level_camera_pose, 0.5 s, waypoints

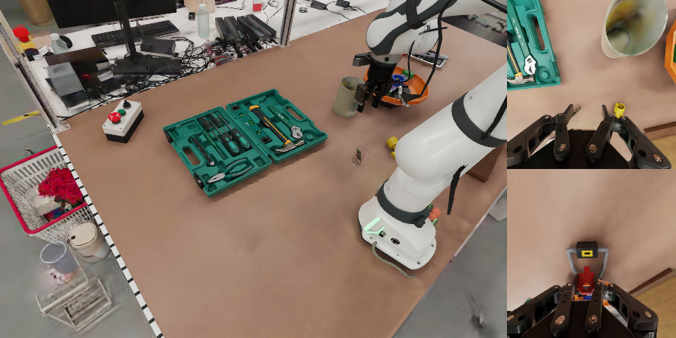R 761 627 1300, -19 84 -50, 93 -1 -37, 34. L 447 599 810, 4 99 -10, 90 1 44, 65. Camera 757, 6 76 64, 100 -8 0
R690657575481584450593499463034 L612650453504599490590501544065

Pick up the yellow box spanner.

R690657576481585450593499463000 L628656451505599487591501541065
